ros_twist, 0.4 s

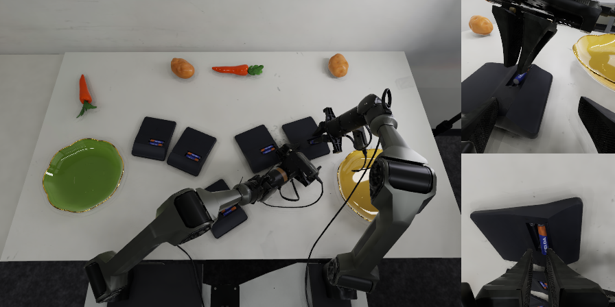R 415 -298 56, 10 38 -92, -98 -12 -16, 16. L 352 -261 37, 56 -76 -33, -81 -59 -2, 93. Camera 5 -5 857, 41 -1 -91, -1 -100 0

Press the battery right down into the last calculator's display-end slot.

right_twist: {linear: {x: 0.001, y: 0.000, z: 0.002}, angular: {x: 0.00, y: 0.00, z: 0.00}}
right_gripper: {position: 0.015}
left_twist: {linear: {x: 0.000, y: 0.001, z: -0.001}, angular: {x: -0.01, y: 0.01, z: 0.01}}
left_gripper: {position: 0.093}
